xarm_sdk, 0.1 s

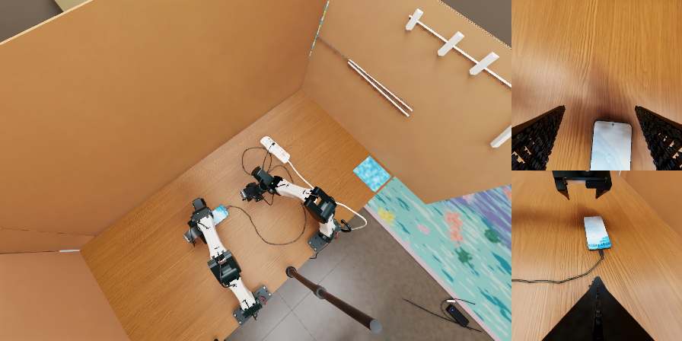R 415 -42 91, 21 78 -59, 98 -20 8, 0. L 427 251 70, -4 51 -86, 100 7 0, 96. Camera 200 76 1299, 23 -21 -95, -65 -76 1
right.set_servo_cartesian([415.5, -41.6, 90.6, 172.2, -53.3, 84.4])
right.set_gripper_position(0)
left.set_servo_cartesian([427.1, 251.0, 70.1, -179.7, -30.6, 94.1])
left.set_gripper_position(846)

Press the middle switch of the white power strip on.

right.set_servo_cartesian([410.5, -80.9, 116.5, 170.5, -53.0, 78.8])
left.set_servo_cartesian([426.0, 261.4, 113.2, -184.8, -30.8, 95.7])
left.set_gripper_position(850)
